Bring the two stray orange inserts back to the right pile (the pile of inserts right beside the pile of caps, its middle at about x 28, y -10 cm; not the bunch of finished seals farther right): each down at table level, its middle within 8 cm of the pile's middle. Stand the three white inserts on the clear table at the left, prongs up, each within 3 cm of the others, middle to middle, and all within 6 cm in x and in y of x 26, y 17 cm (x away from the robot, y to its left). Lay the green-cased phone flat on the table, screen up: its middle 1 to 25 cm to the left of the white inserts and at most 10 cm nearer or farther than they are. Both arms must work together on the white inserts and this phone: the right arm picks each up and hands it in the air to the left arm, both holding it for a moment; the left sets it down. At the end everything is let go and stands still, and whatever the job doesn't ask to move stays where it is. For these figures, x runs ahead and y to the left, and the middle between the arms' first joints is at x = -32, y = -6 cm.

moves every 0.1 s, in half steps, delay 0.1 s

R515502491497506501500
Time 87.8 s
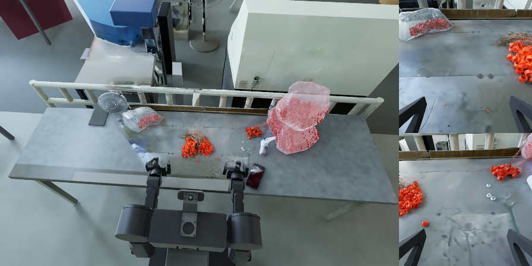C556 R555810403504533594600502495099e559810282 L442814408506537593600497494099e425810288

R530506480493512501500
R554504471490520502500
R568504459488526502500
R553504464491520501500
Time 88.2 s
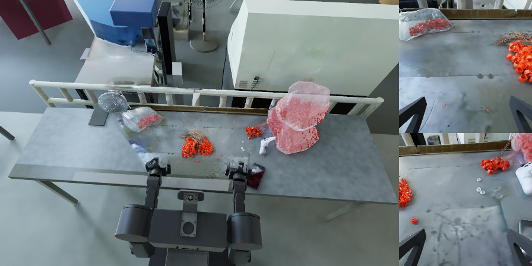C556 R562811400512539591599502486099e559810280 L442814408506537593600497494099e425810288

R547502466492520503500
R556506461488524503500
R553504464490522502500
R547504466490522502500
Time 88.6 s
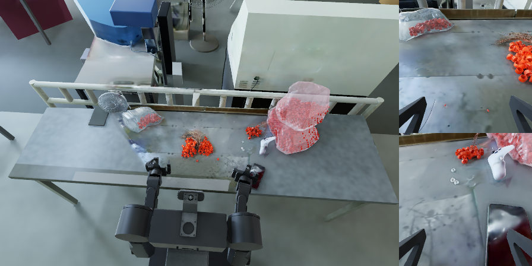C556 R573812394525547585596501472099e558810278 L442814408506537593600497494099e425810288

R542506468488524503500
R534502476492520503500
R525502482498512504500
R524502484499508502500
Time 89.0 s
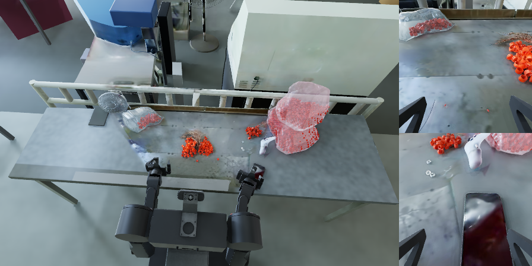C556 R580814389535553577591500459099e556810277 L442814408506537593600497494099e425810288

R525506482497508501500
R522506485
R519506486
R517512486
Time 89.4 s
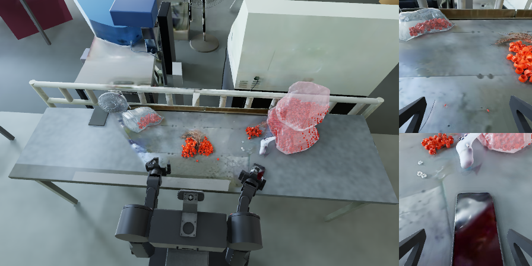C556 R584814387537554576590500456099e556810277 L442814408506537593600497494099e425810288

R515516485
R518518484
R519520486
R518518488
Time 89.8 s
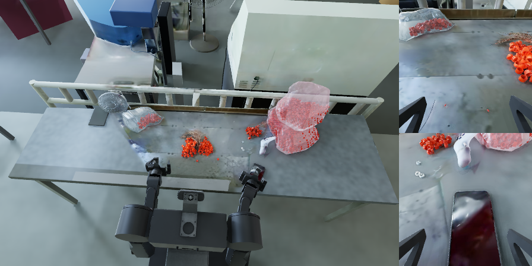C556 R585815386537553576589502455099e556810275 L442814408506537593600497494099e425810288

R514516488
R511512490
R510512491
R510510491
R510510491
R509508493
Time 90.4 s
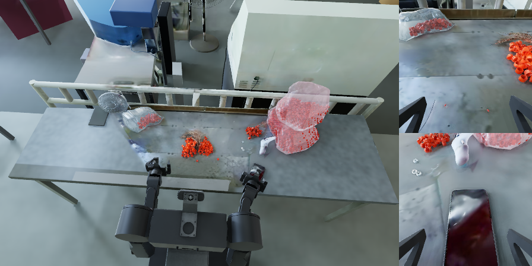C556 R586816385537554576589501455099e557810275 L442814408506537593600497494099e425810288

R504506495
hold
hold
hold
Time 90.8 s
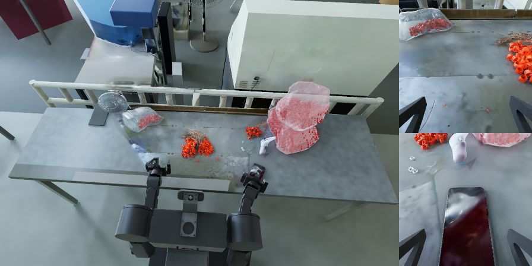C556 R587817384538554575589500455099e557810274 L442814408506537593600497494099e425810288

hold
R502506501
R502512501
R500522500
R500528500
R498522499
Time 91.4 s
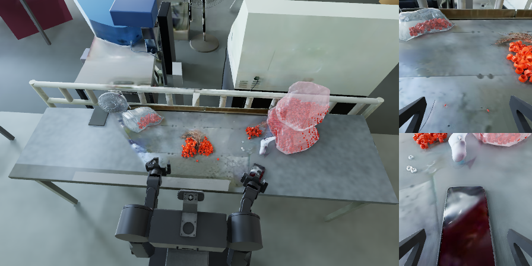C556 R587819385538554575589500455099e557810274 L442814408506537593600497494099e425810288

R496522498
R496518500
R496522500
R494516499
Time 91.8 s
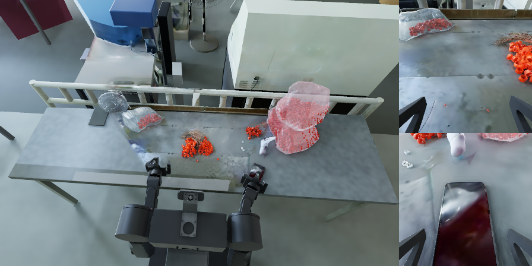C556 R588823385538554575589500455099e557810273 L442814408506537593600497494099e425810288

R494514499
R494516499
R494518499
R492516499
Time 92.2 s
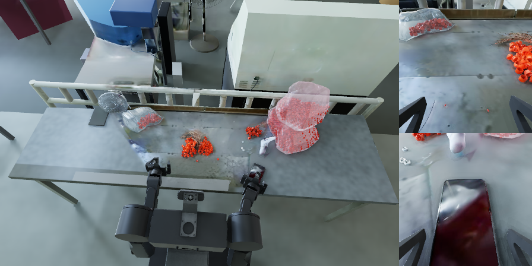C556 R588825385538554575589500455099e557809273 L442814408506537593600497494099e425810288

R494512499
R493508501
R492508499
R492504499
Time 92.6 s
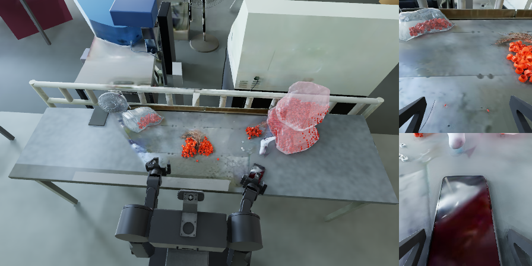C556 R588827385538554575589499455099e557809273 L442814408506537593600497494099e425810288

R494502499
R493502501
R493502501
R495502502
R496500500
R496500500
R496500500
R496500500
R496500500
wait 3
R499500502500500500469 L506498501500506500500
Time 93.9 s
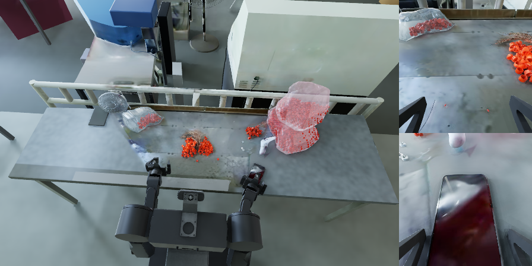C556 R588827385538554575589500455099e557810273 L442814408506537593600497494099e425810288

R499500502500500500469 L513498501499512502500
R499500502500500500481 L520496504498520504500
R499500502500500500490 L524494506498526504500
R499476502500500500490 L526490511500528504500
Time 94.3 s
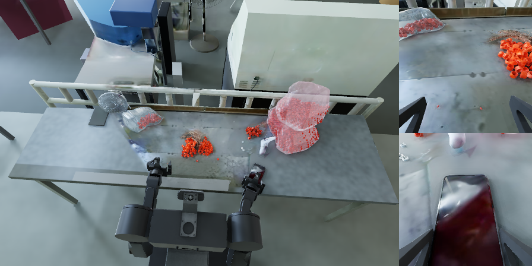C556 R588827385538554575589500455079e557810273 L446814408515538591599497485099e422810289

R500452500500500500490 L527494509498528506500
R493428506 L525500508498524506500
R487408514506498496490 L520500509498522504500
R481396524512498497490 L519504506497520503500
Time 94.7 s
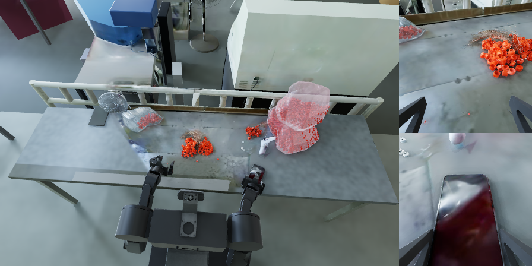C556 R586823383537560571589499455079e557810273 L452812409531538587594500467099e415808294

R477416529513480495490 L518502508498522506500
R474446524511466496490 L525500508496526505500
R478470517505460493490 L527500509498528506500
R486474512505462493490 L524498510498528506500
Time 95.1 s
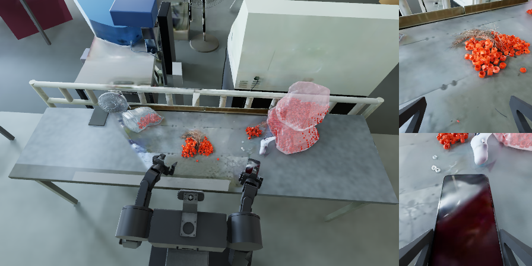C556 R579814387524557579595503469079e561809275 L457811409545540580587501451099e409806299

R473478517505460493490 L525504508496528505500
R467484521503458493490 L524502510498528506500
R467492521501458494490 L524502510497528507500
R470498520501460494490 L522502509495528507500
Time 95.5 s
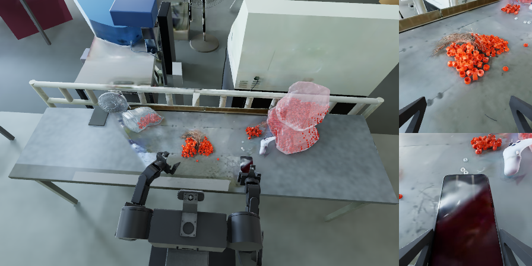C556 R572812390501555583600503497079e573806275 L463810410559542569575502434099e404802308

R469492526502462494490 L524502510496528505500
R468488528502462494490 L521504511498528506500
R470488529504460495490 L522506509495528507500
R471492527502460494490 L521504511495526507500
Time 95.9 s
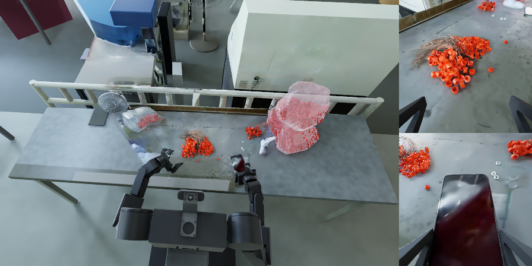C556 R562812393477555581597502525079e583802279 L470808410571544554559503419099e400798318

R474496526500462496490 L521502511498526506500
R471494527502462496490 L522502509496526505500
R471494527502462494490 L520506509495526507500
R474496526502462496490 L521504511497528507500
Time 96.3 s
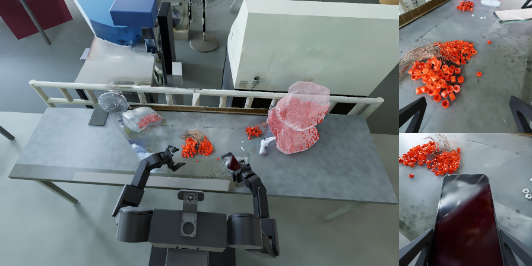C556 R553812397456554571585502552079e591797288 L476807411580547538541503409099e399794329

R474496526502460496490 L520502513496528505500
R477498527500462496490 L518502514496526505500
R478498530500464496490 L519506512495524507500
R477498529502464496490 L522504509494526504500
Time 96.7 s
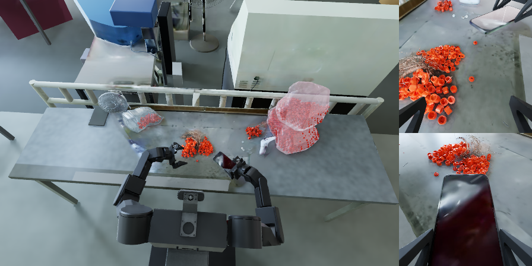C556 R544812400437554556567501575079e597793301 L481807412584550520521504402099e401787341

R476498526501462498490 L523502508494526504500
R478500525499464497490 L527500509495526502500
R484500528500466496490 L528502506497528503500
R482498527499464497490 L525506508496526505500
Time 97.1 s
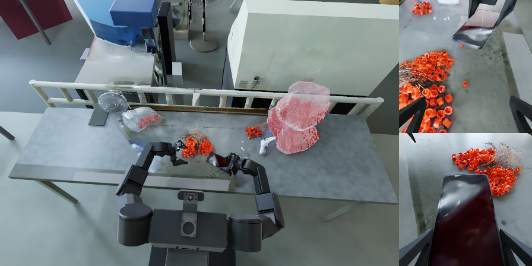C556 R536812403424554536542500591079e597787317 L484806412585553502501503400099e404781351

R485500524499464497490 L534504508496522505500
R482500523498464499490 L542504509496518505500e533454555
R464500524498478499490 L563502501497510503500e534466543
R450498531500494500490e480478550 L566508498499504506500
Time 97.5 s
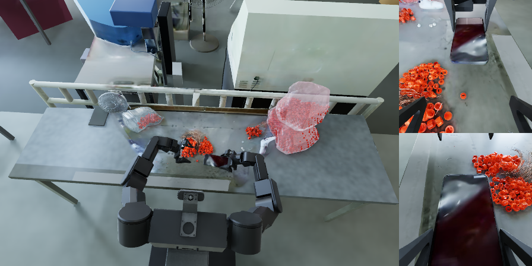C556 R532812406418556515517500598079e596781332 L491806413583554489487501401099e410774361

R453496517501496503490e490480533 L560502491
R469498506502494496490 L558512486
R478492510 L550518491e528498512
R478490510 L549520488e526496511
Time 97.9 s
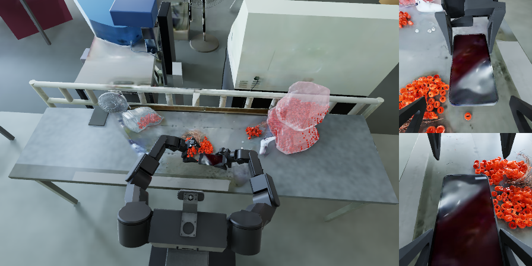C556 R525813408418556512515501599079e593779338 L502805413584554489486502401099e416773364

R482488507 L532520487498504506500
R491486507e508480512 L526512496
R497486507e514476513 L522514499
R507488505 L520516498
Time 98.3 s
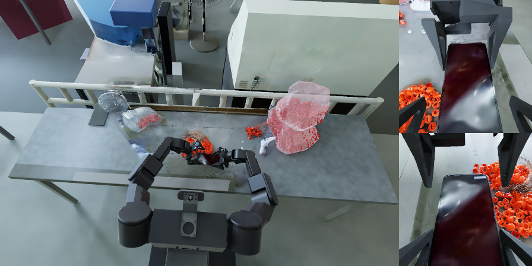C556 R520814409417554511515501599079e591779339 L508809411583555488485500401099e419774365

R518488508 L519514497
R518486508 L517516496
R512488507 L510514498
R503490503 L511514496e504492506
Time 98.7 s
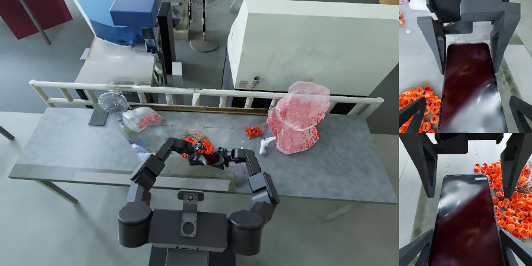C556 R521813409418555511514501599079e592777340 L511810411583555488485500401099e422774366

R499494502 L511516496e506492507
Re511486505 L506518496
Re511486505 L502510505
R504502495 L503506503
